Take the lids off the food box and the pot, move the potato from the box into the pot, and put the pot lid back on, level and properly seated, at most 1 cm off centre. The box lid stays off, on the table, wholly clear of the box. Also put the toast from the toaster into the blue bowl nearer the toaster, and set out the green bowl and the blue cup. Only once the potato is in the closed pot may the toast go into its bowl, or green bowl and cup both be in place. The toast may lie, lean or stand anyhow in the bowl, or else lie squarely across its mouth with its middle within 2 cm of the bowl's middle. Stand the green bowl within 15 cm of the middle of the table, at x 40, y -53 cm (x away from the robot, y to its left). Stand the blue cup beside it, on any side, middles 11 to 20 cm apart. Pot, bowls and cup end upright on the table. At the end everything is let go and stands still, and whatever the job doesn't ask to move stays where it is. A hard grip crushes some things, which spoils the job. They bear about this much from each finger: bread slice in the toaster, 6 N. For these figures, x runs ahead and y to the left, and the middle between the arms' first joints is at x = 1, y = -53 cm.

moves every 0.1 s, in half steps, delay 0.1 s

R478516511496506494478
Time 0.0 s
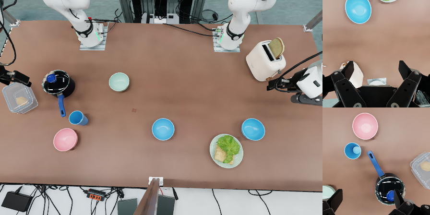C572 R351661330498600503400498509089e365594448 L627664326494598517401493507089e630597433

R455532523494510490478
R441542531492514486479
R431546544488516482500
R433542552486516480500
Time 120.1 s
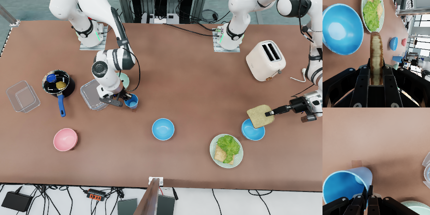C572 R446738343508600500405508530006e415612444 L646718312416550480452414486020e645618407

R514498482 L501520446492498512500
R508500488 L503520452494496510500
R504500492 L503522456494496510500
L503520460496496510500
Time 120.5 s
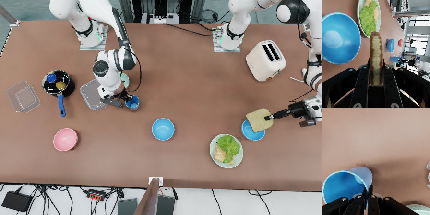C572 R448738341509600497405510530006e416613443 L644720307414546480455411488020e647622404

L503520462496496510500
L503520464496496510500
L505518466498494508500
L505518470498494508500
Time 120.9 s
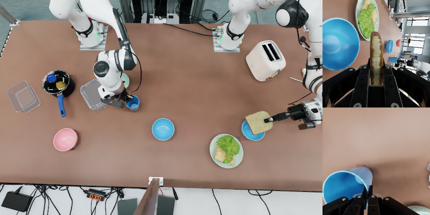C572 R448738341509600497405509530006e417613443 L644721304412543479458410490020e649625402

L507514476498494506500
L508512480498494506500
L508512482500494506500
L508512482500494506500
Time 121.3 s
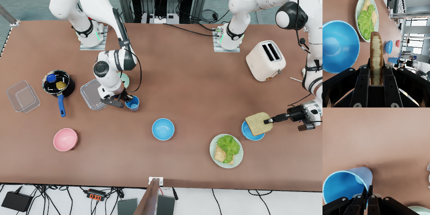C572 R448738340509600497405509530006e417613443 L643721303412543479458410490020e649627401

L508512482500494506500
L506512486
L504510490
L502506494
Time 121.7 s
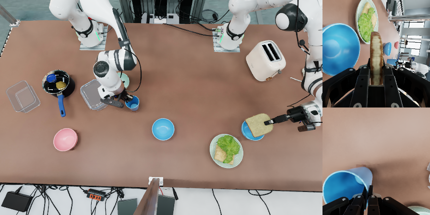C572 R448738340509600497405509530006e417613443 L644722301412541477461409489020e650628400

hold
L500496500
L500494502
L500496502
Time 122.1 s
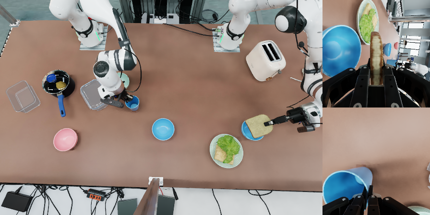C572 R448738340509600497405509530006e417613443 L644723300411540477461408489020e650630400

L498496504
L498496504
L498498504
L498498504
L498498504
L498498504
R500498504502500500531 L502518496
R500498504502500500531 L504538488
R500498504502500500530 L504552486
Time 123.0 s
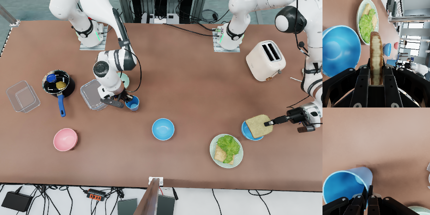C572 R448738340509600497405509530013e417613443 L644723300411540477461408489020e650630399

R500498504502500500517 L504564486
R498468504 L506562484
R496440504 L508556482
R494426504 L510546482494500496500
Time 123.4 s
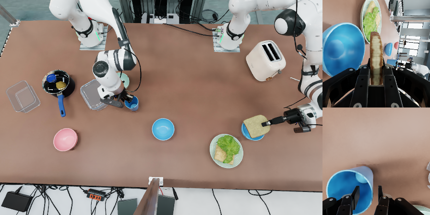C572 R448737340509600497405510530036e416612444 L644728301411539478463408487020e651632398

R493428534502500508500 L510540482494500494500
R493438562504500516500 L510536482494500494500
R495464562502502516500 L508530482494500496500
R496494578502502518500 L508530484494500496500
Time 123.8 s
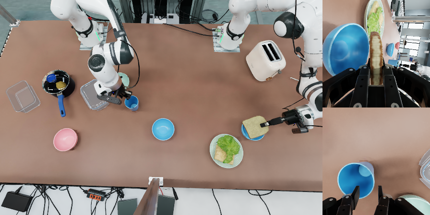C572 R448726343508600499405508529036e412608447 L644732300411540478462408486020e652635397

R492520586505502522500 L508530484492500496500
R486528582505502524500 L508530484492500496500
R488536584505502526500 L508528484494500496500
R488538584503502526500e499490530 L508528484494500496500
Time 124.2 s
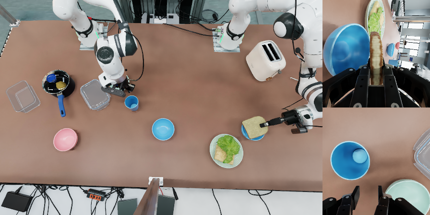C572 R449727355501600502404500529036e411606453 L644733300411540478462408487020e652635397

R488534574501502524500e497492526 L508526484494500496500
R490538576501502522500 L508526484494500496512
R492540580503502522500 L508524484494500496512
R494536572502500520500 L508524484494500496511
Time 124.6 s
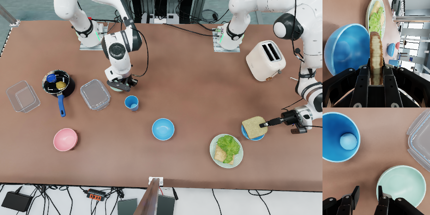C572 R449733366490599505405489529036e413605457 L644733300411540478463408487026e652636397

R491524548500500516500 L508522484494500496500
R491514522496500512500 L506522484494500496500
R488506504494502508500 L518524490494500496500
R486504496494502508500 L526524497
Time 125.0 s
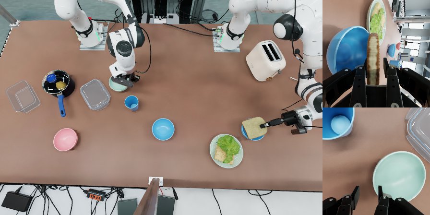C572 R449737374486599508405484528036e413605460 L645735299411540477462408488032e652637396

R486502496494502508500 L536520505
R488502496494502508500 L542514509
R492502496496502506500 L542510511
R496502498 L540508513
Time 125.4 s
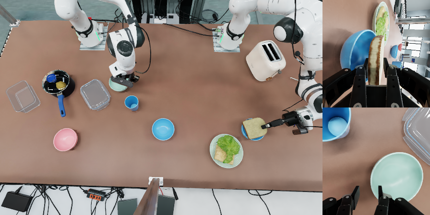C572 R448737374483598507406482528036e413605460 L650738299412541475461409489032e655640396

L542504519
L547502523502506502500
L543474525502508500500
L537452525502508500500
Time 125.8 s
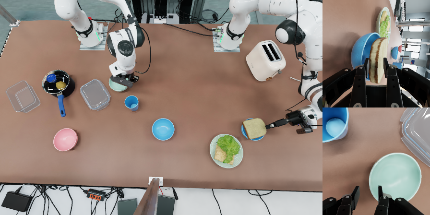C572 R447737374482598506406481529036e413605460 L657739299412540473462408489032e658642396

L527446525504508498500
L515440526506508498500
L505442526508508498500
L499444526510508498500
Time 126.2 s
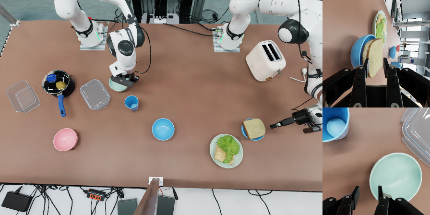C572 R448737374482598506406481529036e413605460 L661733299412538473462408492032e661641397

L497450528510506498500
L497458528510506498500
L497464530510506498500
L497468532510506498500
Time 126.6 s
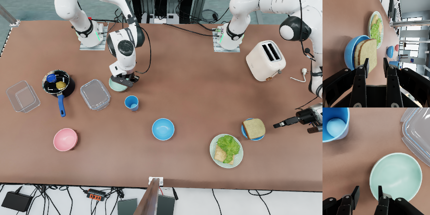C572 R448737374482598506406481529036e413605460 L662727299412539473462408493032e660639398

L497470532510504498500
L497468532510504498500
L497472532510504498500
L497476534510504498500
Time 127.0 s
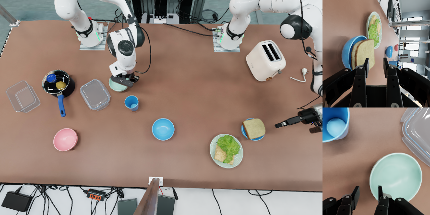C572 R448737374482598506406481529036e413605460 L662724298412539473462408493032e660637399

L495482534512504498500
L495486536512504498500
L493488536512504500500
L493488534510504500500
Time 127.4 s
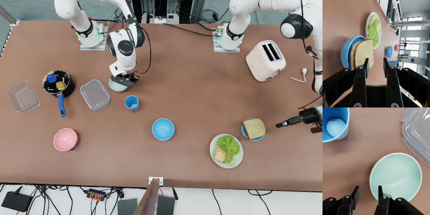C572 R448737374482598506406481529036e413605460 L662723299412539474461408492032e660637399

L495488528508504500500
L496490520
L496494510
L496500504
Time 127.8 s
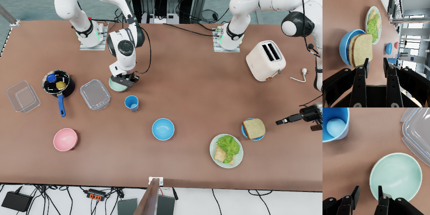C572 R448737374482598506406481529036e413605460 L662722302411540477461408490032e660635400

L496504500
L496508498
L500506496
L502504496
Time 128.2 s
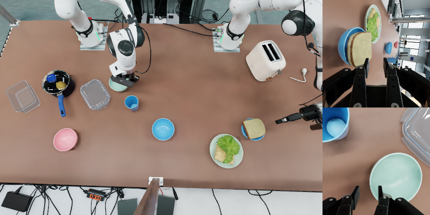C572 R448737374482598506406481529036e413605460 L661721303411540477461408489032e659634401

L504504494
L504504494
L504504494
L504504494
L504504494
R496524502 L504504494
R494544502 L502504494
R490556502 L502504494
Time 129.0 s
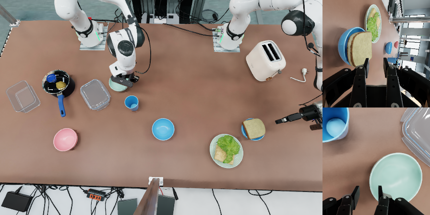C572 R447738374482598506406481529036e414606459 L661721303411540478461408489032e659634401

R492548502 L502504494
R494544500 L502504494
R500536500 L502504496
R502532500
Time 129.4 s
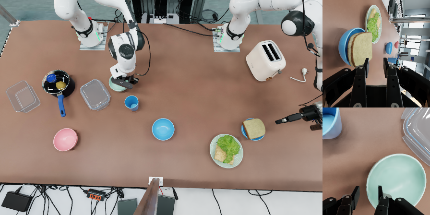C572 R445744374480598505407480529036e416608458 L661722303411541478461409489032e659634400

R502530500
R502528500
R502526500
R502524500
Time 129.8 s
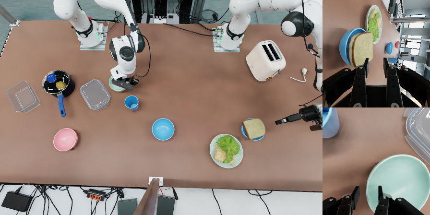C572 R445748374480598505407480529036e419610458 L661722303411541478461409489032e659634400

R502524502
R502518502
R504514502
R504508500
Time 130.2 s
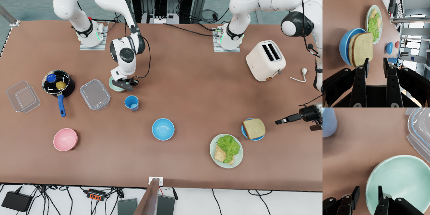C572 R444751374480598505407480529036e420611457 L661722303411541478461409489032e659634400

R506506500
R506504500
R506504500
R504504500
